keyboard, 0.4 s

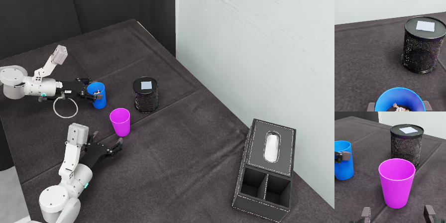R -179 706 500, 30 25 92, 95 0 -31, 72. L -245 701 700, 84 42 33, 37 0 -93, 61. Camera 773, 0 76 65, 100 0 0

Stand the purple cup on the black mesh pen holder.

L> a2 r5 s2 z12
